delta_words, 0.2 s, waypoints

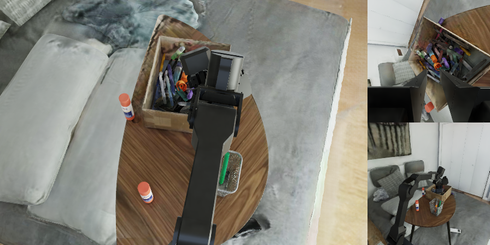R 44 630 397, -9 67 73, 32 72 -62, 21. Camera 811, 0 90 43, 100 0 0

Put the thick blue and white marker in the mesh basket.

R left 18 down 13 away 44 tipaway 6 ccw 21 tipright 18 open 10
